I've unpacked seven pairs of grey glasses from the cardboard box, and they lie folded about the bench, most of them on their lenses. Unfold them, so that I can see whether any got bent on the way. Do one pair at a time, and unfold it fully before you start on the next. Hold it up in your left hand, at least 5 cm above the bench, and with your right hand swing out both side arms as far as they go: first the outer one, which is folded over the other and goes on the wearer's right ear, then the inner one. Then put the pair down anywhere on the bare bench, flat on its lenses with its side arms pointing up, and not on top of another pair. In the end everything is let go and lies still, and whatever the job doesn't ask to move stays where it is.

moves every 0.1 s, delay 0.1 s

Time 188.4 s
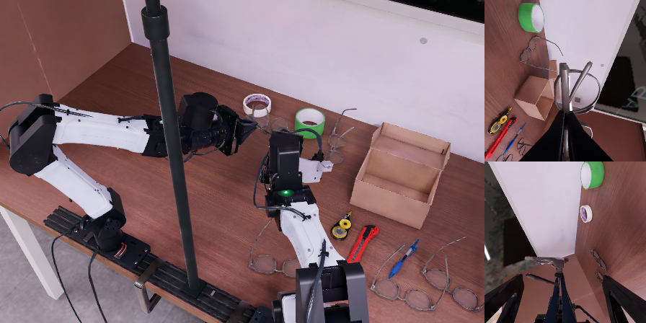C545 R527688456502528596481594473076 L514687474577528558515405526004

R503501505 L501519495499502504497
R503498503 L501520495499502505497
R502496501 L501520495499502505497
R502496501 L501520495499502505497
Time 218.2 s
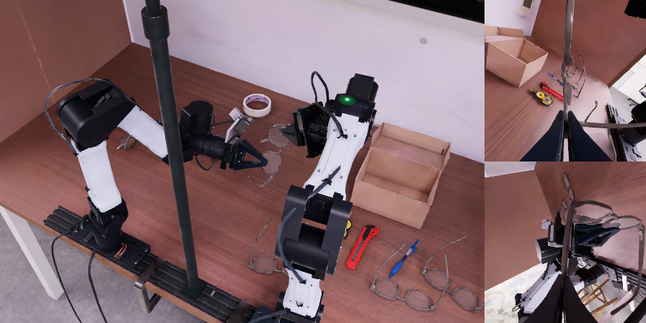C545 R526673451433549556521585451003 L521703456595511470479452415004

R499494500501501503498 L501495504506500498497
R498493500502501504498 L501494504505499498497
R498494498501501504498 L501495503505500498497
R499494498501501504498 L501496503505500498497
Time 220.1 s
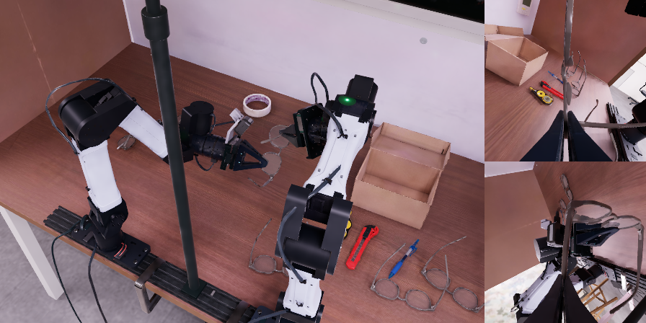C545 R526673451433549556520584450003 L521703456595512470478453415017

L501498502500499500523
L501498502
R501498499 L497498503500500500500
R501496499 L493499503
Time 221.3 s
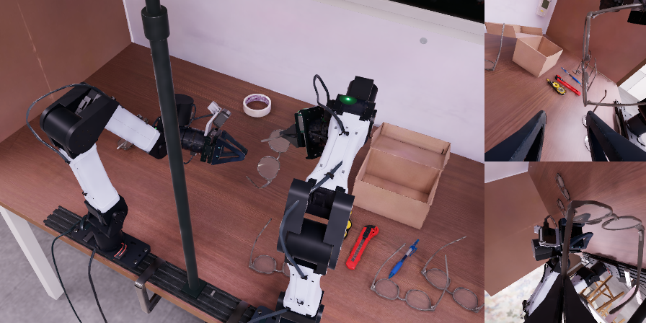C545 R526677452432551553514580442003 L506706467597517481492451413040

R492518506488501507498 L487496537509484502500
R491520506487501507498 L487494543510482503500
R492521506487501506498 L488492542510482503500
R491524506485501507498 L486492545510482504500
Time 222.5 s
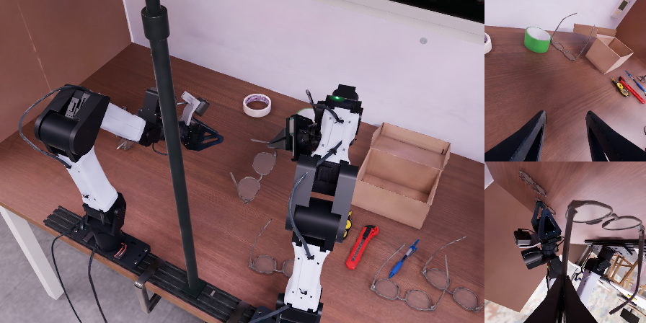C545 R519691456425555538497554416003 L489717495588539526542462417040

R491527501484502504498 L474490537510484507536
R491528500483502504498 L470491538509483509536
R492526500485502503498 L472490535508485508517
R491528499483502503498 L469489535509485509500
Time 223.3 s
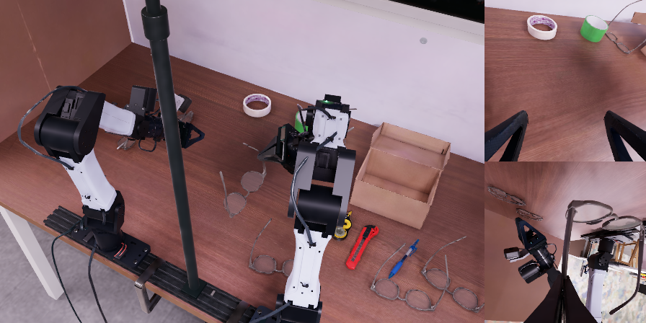C545 R514702456422557526489528405003 L471724507568555548568475431076

R490527497484502502498 L465489528508486510500
R490528496483502502498 L463489527507486511500
R489529496482502502498 L459490525506485512500
R490528496484502502498 L462489524506486511500
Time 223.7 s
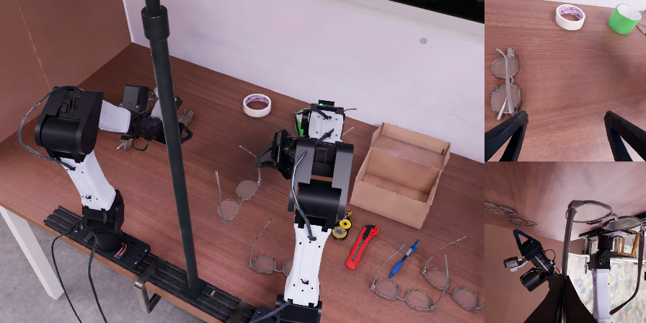C545 R511708456421558519486513402003 L460728511554564555579483441076

R490531495483502501498 L462493522505487512500
R490531494483502501498 L462497520503487512500
R490533494483501501498 L461501519501487512500
R493528494487501500498 L471498518502490509500
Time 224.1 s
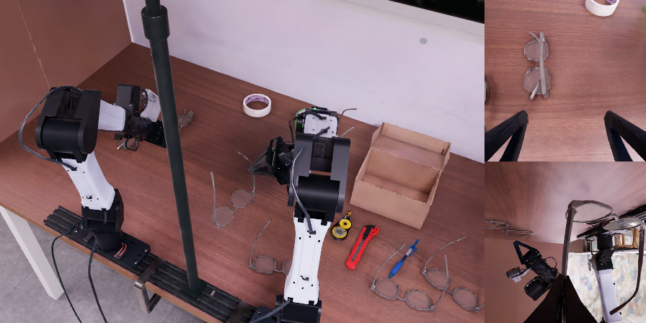C545 R509714455420558513483498401003 L449732513540570559587492451076

R495528494491500499498 L479499519502492506500
R496527494494500499498 L486499519503494504500
R496530494494499499498 L488499519503495503500
R496529493493499499498 L489497519504495503500
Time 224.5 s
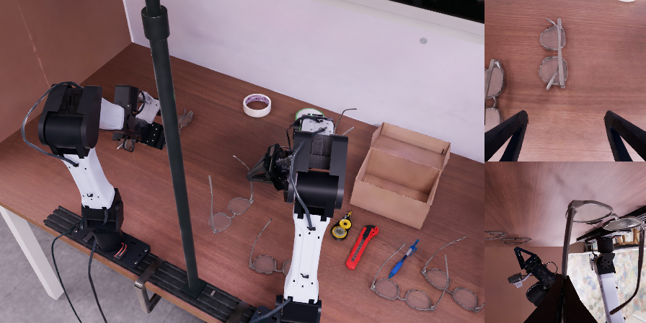C545 R508720455419558512482495402003 L446736514534574559589495454076

R496526494494499499498 L490495519504495503500
R496522494495499499498 L491494518504495502500
R497520493495498499498 L493492518504496501500
R497520492495498499498 L496491518505497500500
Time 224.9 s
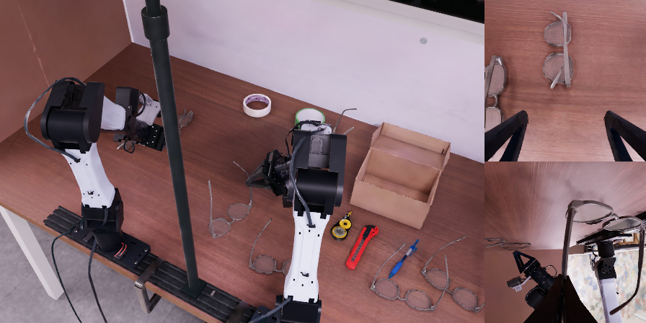C545 R508724455419558511481493402003 L445738515532575559590497456076

R497521492496498499498 L497491518505497500500
R497521492497498499498 L498491517504497500500
R497518492497498499498 L498490516504497500500
R497515493496498499498 L498488516504497500500
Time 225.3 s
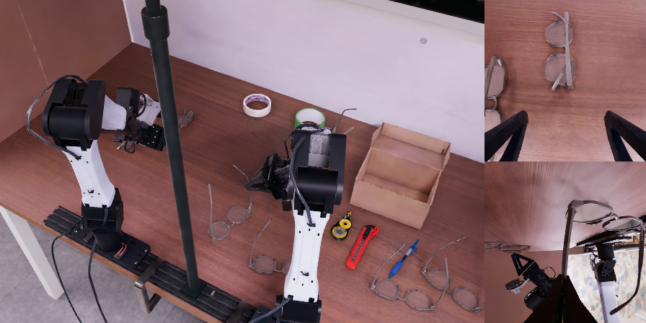C545 R507726454419558510481492402003 L445739516532574559590497456076

R497512494496498499498 L498488515504497500500
R497512494497498499498 L498488514504497500500
R497511494497498499498 L498489514504497500500
R498511494497498499498 L498489513504497499500
R498511494497498499498 L498489513504497499500
R498511494497498499498 L498489513503497499500
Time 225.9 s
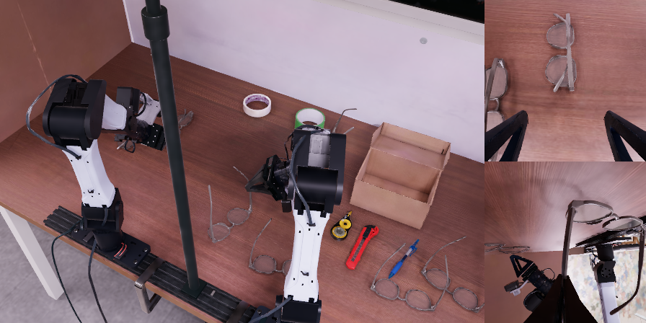C545 R507727454419558510482492402003 L444738517531574560590498456076

R498511494497498499498 L499490512503498499500
R497511494497498499498 L499489512503498500500
R498510495498498499498 L499490512503498500500
R498509495 L499489513503498499500
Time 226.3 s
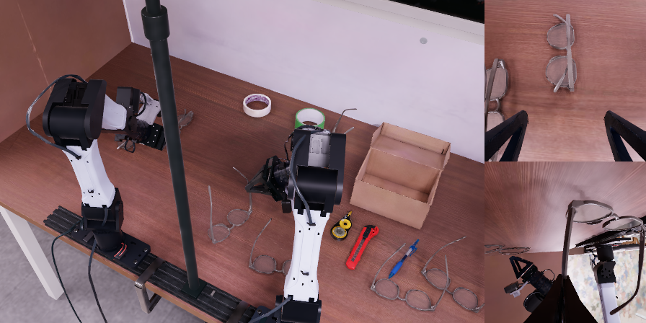C545 R507727454419558510482491402003 L444738517531574560590498456076

R498508495 L498489513503497499500
R498508495 L499489513503498499500
R498508495 L499490512503498499500
R498508495 L499490512503498499500
R498508496 L499490512503498499500
R499507497 L499490512503498499500
R500505498 L499490512503498499500
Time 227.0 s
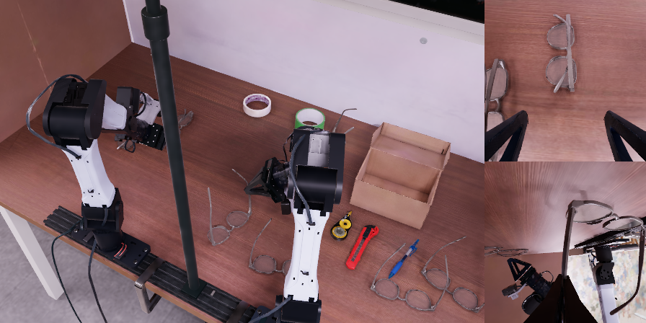C545 R507728453420559508482490402003 L444738517531574560590498456076

R500503498 L499491510503498499500
R500502498 L498494506
R500502498 L498497503
R500502499 L498498503
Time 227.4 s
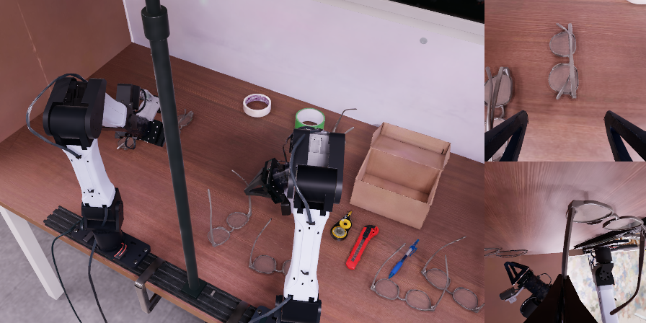C545 R507729453420559508483490402003 L445736519531572562590498456076

R500502499 L498498503
R500502499 L498498503
R500502499 L498498503
R500502499 L498498503
R500502499 L498498502
L498498502
L498499501
L498499501
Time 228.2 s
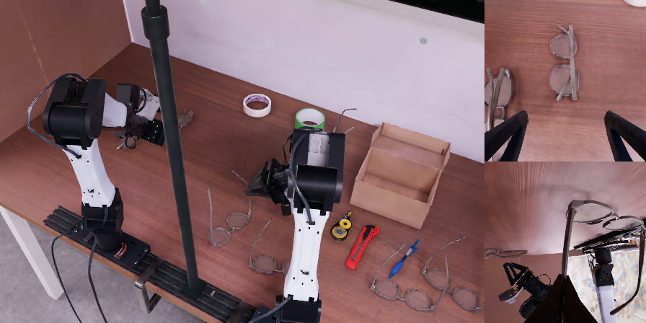C545 R507729453420559508483490402003 L444736520531572562590498457076

L498499501
L498499501
L498499501
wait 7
R500502500 L501500499
R500504500 L502500499
R500507499 L502500499
R500508500501500499498 L502500499
R500507500 L502500499
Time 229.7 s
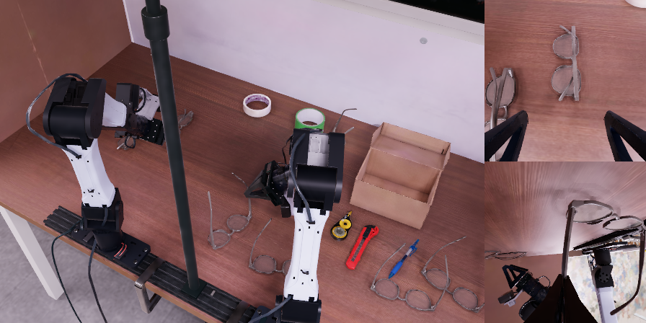C545 R507731452420559507483489402003 L444736520530572562591498458076

R500505500 L502500499
R502503500 L502500499
R503502500501500500498 L502500499
R502501501502500500540 L502500499
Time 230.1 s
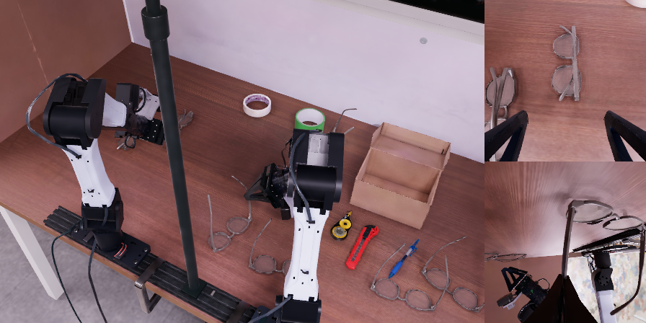C545 R507733452420560507484490402003 L444736520530572562591498458076

R502500501502501500540 L502500499
R502500502501501500527 L502500499
R503498502 L502500499
R503497503
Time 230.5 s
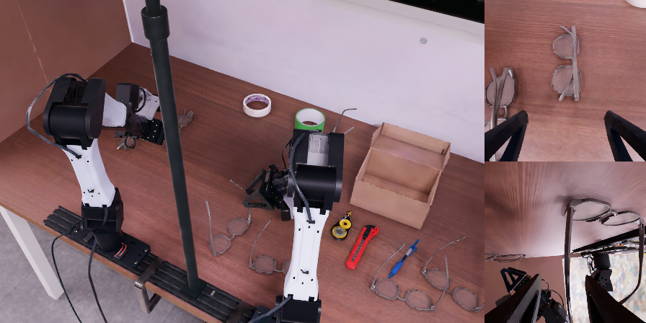C545 R507733452420560507484490402045 L444736520530572563591498458076

R503497503
R507493507503501500500
R512489511504502500500 L499500500
R517485511504502499500
R522481512505502499500
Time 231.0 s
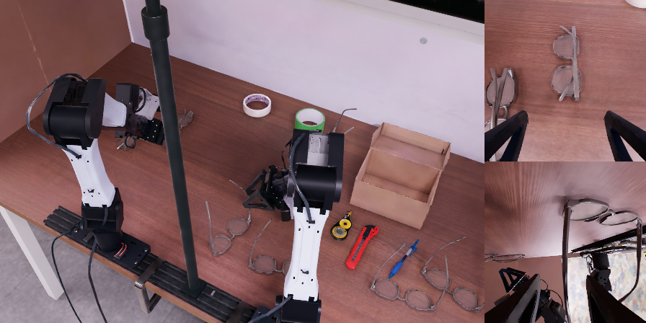C545 R507732451420560506484489402045 L444736520530572563591498458076

R529477510505502499500
R533475508506501499500 L501501500
R527481510507501498500
R524482510508500498500 L502503503
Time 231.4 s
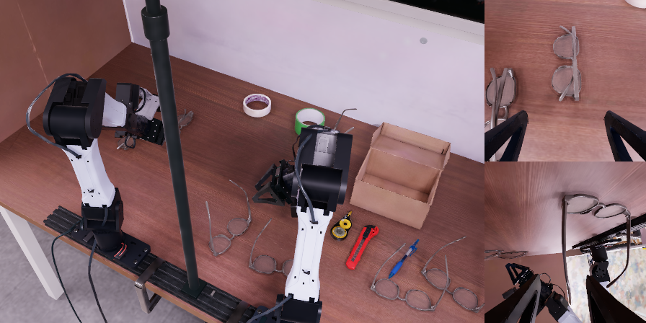C545 R515727451420559508483489402045 L444736520530572563591498458076

R521481507506500498500 L502505504
R523480507505500498500 L502507505499499500500
R521484508506501498500 L501507504
R518487506505500498500 L502507506
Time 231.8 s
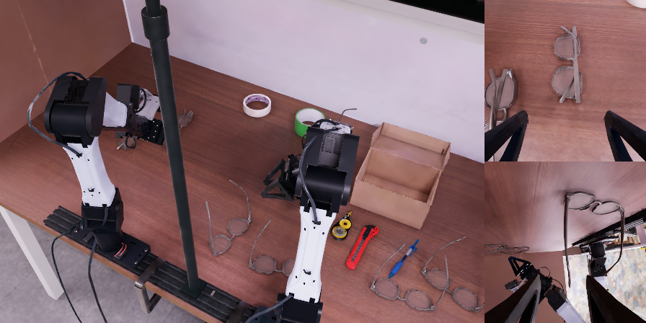C545 R519722451420559508484490402045 L444737521530572563591498458076

R515488503503500499500 L502507507
R514488503 L503508508
R514490503503501499500 L502508507
R512491504503501499500 L502508507
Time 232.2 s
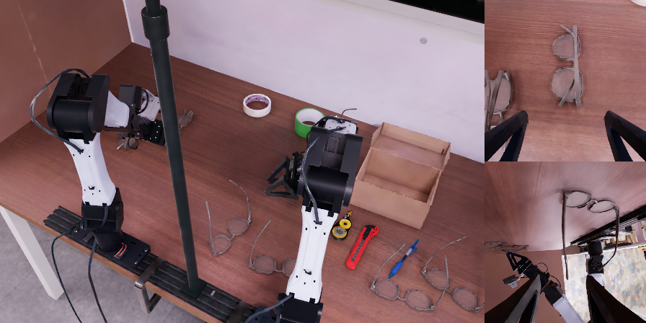C545 R520720449419558506485489402045 L445739523530571563591498458076

R511492506503501498500 L503508507
R510494507503501498500 L503507506499500501500
R509494507503501498500 L501504505
R509495506502502499500 L500502504
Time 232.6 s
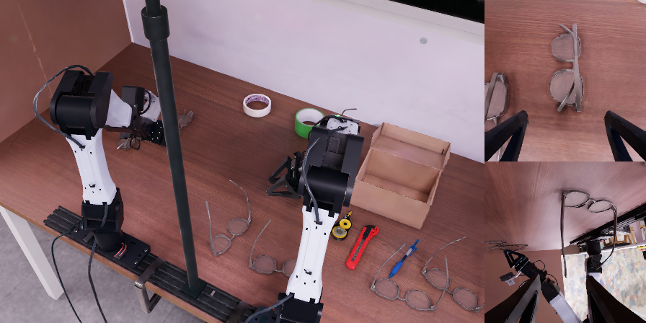C545 R521720449419559506485489402045 L446741524530572563591498458076

R508494506502502499500 L500502503
R508494506502502499500 L500503502
R508494506502502499500 L500503502
R508494506502502499500 L500503502
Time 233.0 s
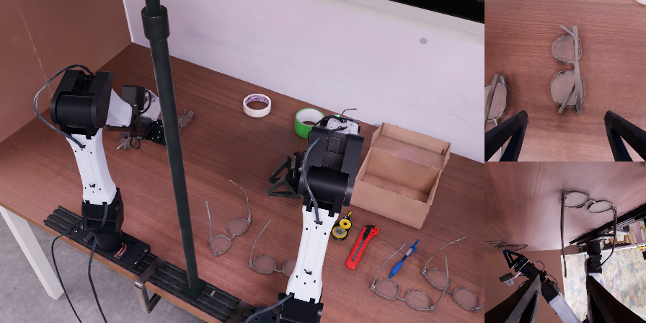C545 R521720449419559506485490402045 L446741525530572563591499458076

R508494506502502499500 L500502501
R507495505
R505497503
R503499502
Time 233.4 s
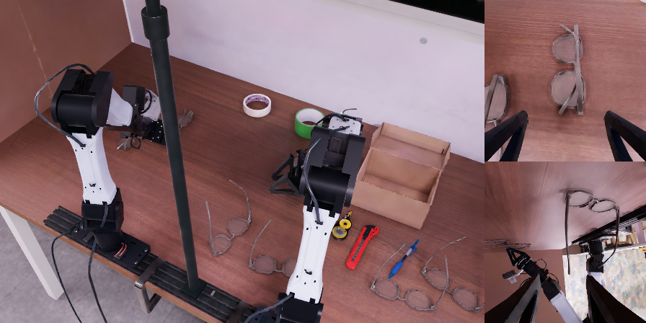C545 R523719451420559508484491402045 L446741525530572563591499458076

hold
hold
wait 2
R500500500 L503505507
R500500499 L506510514
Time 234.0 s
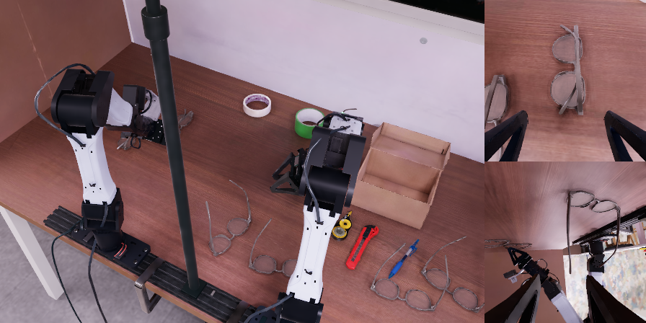C545 R523719451420559508484491402045 L446741526530572563591499458076

L508516518
L508518518
L507516514
L506514511
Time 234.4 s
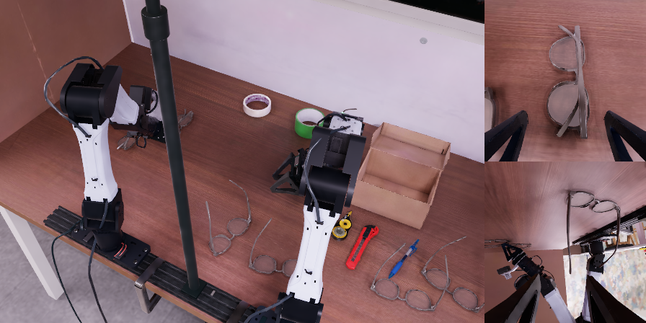C545 R523719451420559508484491402045 L449748531530573562590499457076

L505510509
L504509509
L503507506
L502506504
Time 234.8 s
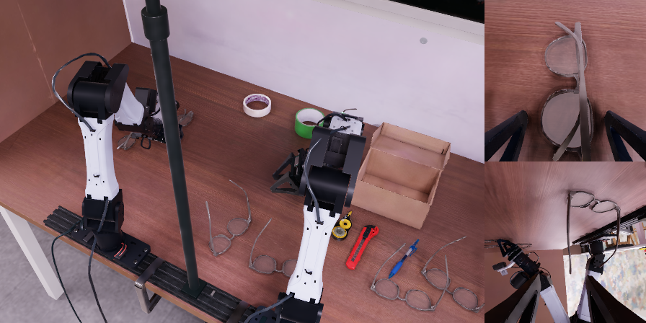C545 R523719451420559508484491402045 L451751534530573562591499458076

L500507498499500500500
L498511492496500500500
L497512490496500500500
L497513490495500500500
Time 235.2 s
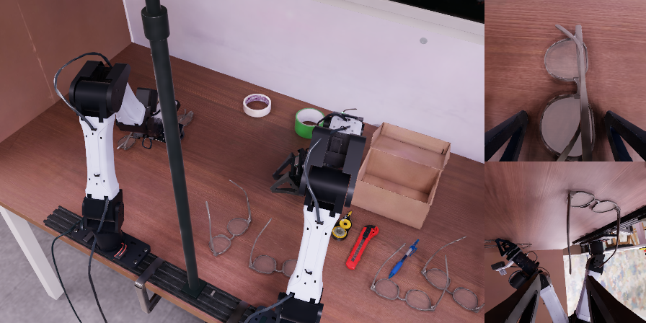C545 R523719451420559508484491402045 L451751535530572563591499458076

L499510492496500500465
L500507494497500500465
L500508493497500500484
L499508493497500500493
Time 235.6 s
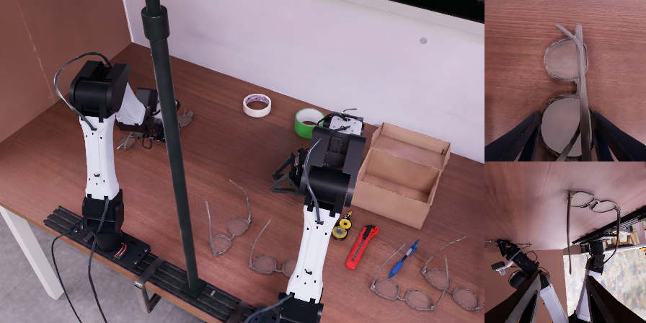C545 R523719451420559508484491402045 L451751535530572563591499458049

L499505496499500500493
L500502498500500499493
L499494498
L498487498501500499490
R499500500 L499476495502501499490
R499500500500499499500 L500466493503503499490
R498498503502497497500 L509456491505506500490
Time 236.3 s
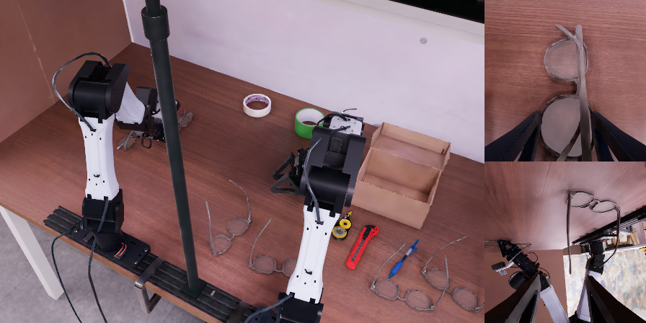C545 R523719451420559508484491402045 L451748533530574561591499458049

R497495507503495495500 L518453488506508502490
R497493510505494494500 L522456487507509502490
R497490515507493492500 L527461486508511503490
R496490517507492492500 L527465484508511504490
